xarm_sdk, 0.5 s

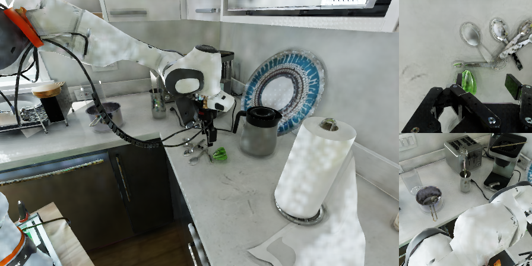R 643 -147 102, 12 10 -99, 53 84 15, 70. Camera 147 -557 527, 63 57 -53, 66 -75 -1
arm.set_servo_cartesian([643.3, -147.5, 102.2, 171.3, 2.9, 147.3])
arm.set_gripper_position(683)

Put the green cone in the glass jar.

arm.set_servo_cartesian([673.5, -179.9, 90.0, 171.5, 0.7, 149.7])
arm.set_gripper_position(678)
